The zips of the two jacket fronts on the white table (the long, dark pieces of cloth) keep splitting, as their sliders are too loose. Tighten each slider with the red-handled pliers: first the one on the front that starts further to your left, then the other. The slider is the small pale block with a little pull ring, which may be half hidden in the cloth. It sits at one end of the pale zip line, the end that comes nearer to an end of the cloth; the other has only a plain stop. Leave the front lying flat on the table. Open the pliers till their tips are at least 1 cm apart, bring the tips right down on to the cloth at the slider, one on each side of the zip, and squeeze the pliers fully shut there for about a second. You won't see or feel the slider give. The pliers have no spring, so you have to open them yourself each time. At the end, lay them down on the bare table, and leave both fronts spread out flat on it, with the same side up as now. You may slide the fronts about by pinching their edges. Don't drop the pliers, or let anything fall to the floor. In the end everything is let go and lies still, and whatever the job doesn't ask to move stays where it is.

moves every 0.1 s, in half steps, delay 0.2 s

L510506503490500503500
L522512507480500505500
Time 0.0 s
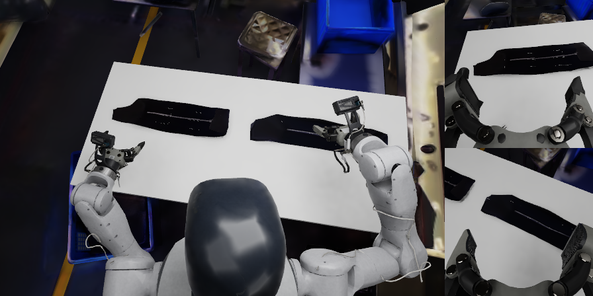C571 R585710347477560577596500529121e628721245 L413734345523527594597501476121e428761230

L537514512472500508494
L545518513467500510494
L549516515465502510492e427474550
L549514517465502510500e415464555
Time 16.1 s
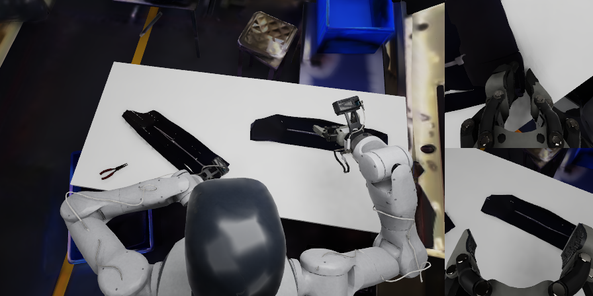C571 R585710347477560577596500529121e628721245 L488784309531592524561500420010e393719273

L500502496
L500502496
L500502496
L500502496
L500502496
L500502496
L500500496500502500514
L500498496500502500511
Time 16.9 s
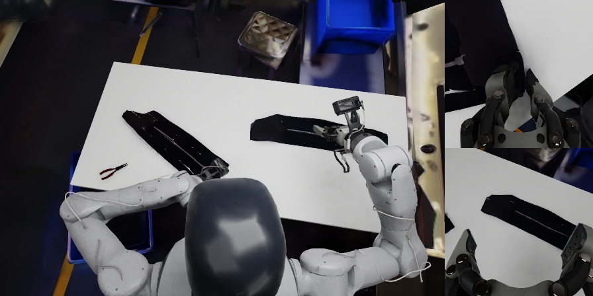C571 R585710347477560577596500529121e628721245 L487784309531592524561500420010e393719273

L500492496500500500515
L502484500500500500508
L502464508502500498512
L503448516502500498508
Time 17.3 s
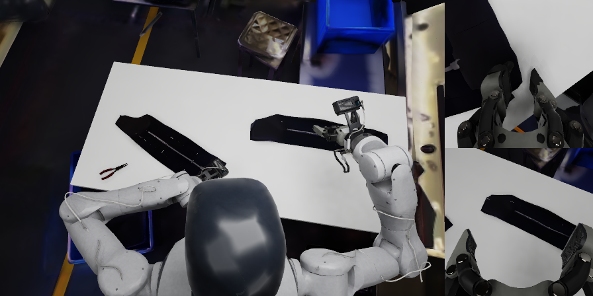C571 R585710347477560577596500529121e628721245 L487784308530593522560500420025e393718273

L514436525504502498511
L524432533504502498507
L522454525
L511480515
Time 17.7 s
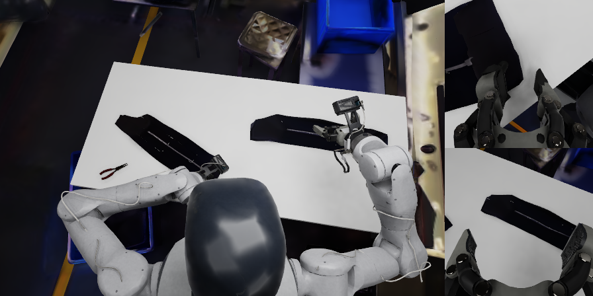C571 R585710347477560577596500529121e628721245 L488774310530593521560499420038e393716275

L502494504
L502494504
L502494504
L504494504
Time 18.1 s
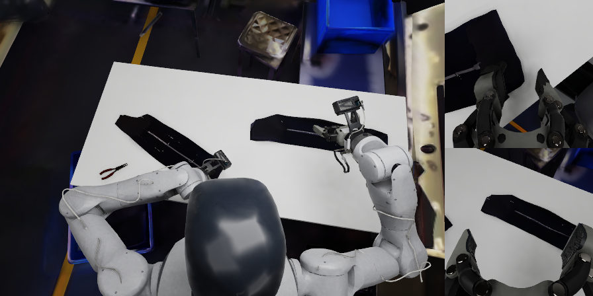C571 R585710347477560577596500529121e628721245 L489772312531593522560499420039e394715277

L504494504
L502496502
hold
hold
hold
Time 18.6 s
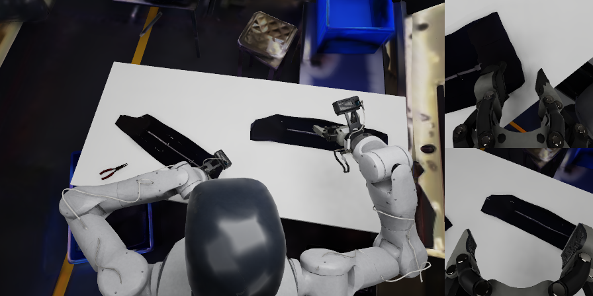C571 R585710347477560577596500529121e628720245 L490772312531592523560500420039e395715278

hold
R512508499494506500500 L506500508502496500500
R524518497490512501500 L513500513502494500500
R544530495482522499489e523446477 L521500523502490500500
R556540493474528500489e528424470 L526500531502486500500
R568544492472530496485 L528500532502486498500e532492528
R566542492472530498491 L528500532500486498500e530488528
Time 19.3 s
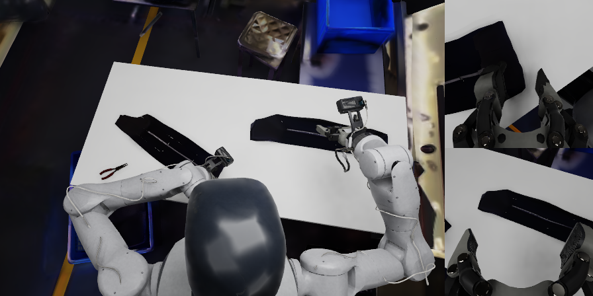C571 R592715346486569571599504515112e630715243 L493771317530592527566501425039e399715280

R564542492472530500488e508450500 L526500534502486500500
R564538494474530500492e503472514 L530500534502486500500
R566536494476530497488 L530500532502486498500
R558536497478528499492 L530500532502486498500
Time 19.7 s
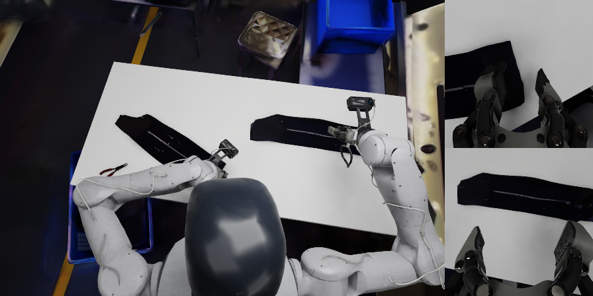C571 R603724344499580559600505496100e633705242 L498771323528591530572501431039e404714285

R554540499480524501489 L530500534502486498500
R562536498482522501493 L530498534502486498500
R564536498486520501490 L528498534502486498500
R562538500488518501493 L530500534502486500500
